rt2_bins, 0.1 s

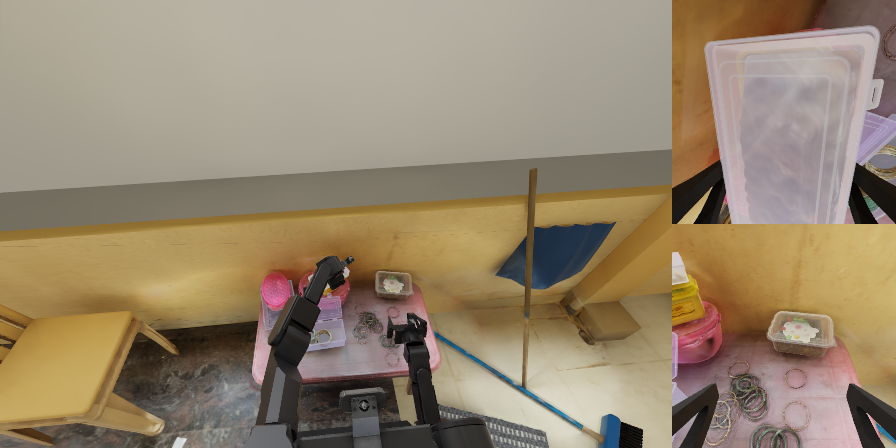R 448 -218 233, 94 2 -34, 1 -100 -2, 99. L 659 54 244, 37 14 -92, -79 -48 -39, 84. Camera -49 53 1280, 70 -4 -71, -7 -100 -2

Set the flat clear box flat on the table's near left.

0 128 128 128 128 128 128 2 128 128 128 129 128 128 147
